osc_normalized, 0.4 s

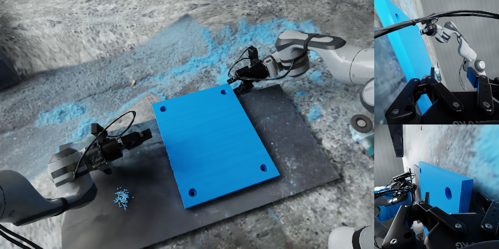R 721 -289 52, 2 93 -37, -2 -37 -93, 88. L 584 114 126, 8 -100 4, -31 1 95, 64. Camera 161 131 876, 47 -18 -86, -36 -93 0

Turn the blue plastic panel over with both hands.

[0.008, 0.106, -0.010, 0.000, 0.000, 0.000, -1.00, 0.001, 0.000, 0.000, 0.000, 0.000, 0.000, -0.45]
